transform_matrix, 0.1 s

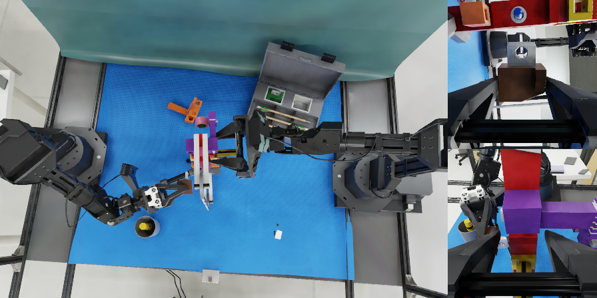R -3 12 290, -12 96 -25, 99 12 -1, 49. L -89 84 180, 42 -91 3, -7 0 100, 48. Camera -195 -21 1047, 25 1 -97, 8 -100 1
right matrix: -0.021 0.992 -0.121 -0.003 0.248 0.122 0.961 0.012 0.969 -0.009 -0.248 0.290; gripper: 0.049
left matrix: 0.906 -0.073 0.417 -0.089 0.418 0.001 -0.908 0.084 0.066 0.997 0.032 0.180; gripper: 0.048

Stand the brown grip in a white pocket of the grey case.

right matrix: -0.024 0.992 -0.120 -0.003 0.252 0.122 0.960 0.011 0.967 -0.007 -0.253 0.288; gripper: 0.050
left matrix: 0.903 -0.089 0.420 -0.080 0.421 -0.008 -0.907 0.113 0.084 0.996 0.030 0.191; gripper: 0.004
